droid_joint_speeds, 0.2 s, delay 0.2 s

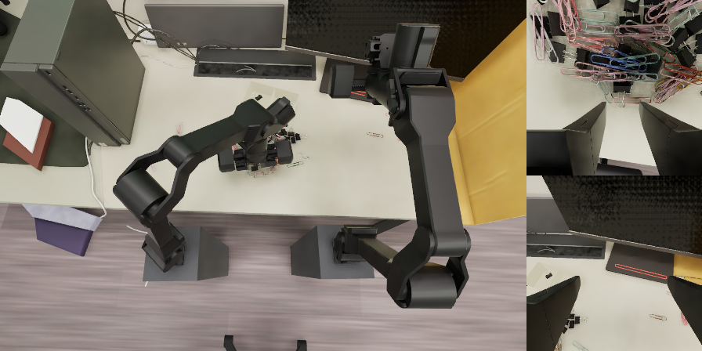R joints -1 70 73 -44 0 -1, 352 -236 268, 75 -1 -66, 0 -100 0, 86. L joints -44 104 73 -61 0 -52, 226 9 44, -3 2 -100, 14 -99 -3, 32. Camera -46 -4 772, 32 -1 -95, -1 -100 1

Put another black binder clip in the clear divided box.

[0.00, 0.00, 0.00, 0.00, 0.00, 0.00, 0.00, 0.03, 0.09, -0.07, 0.17, 0.00, 0.11, 0.68]
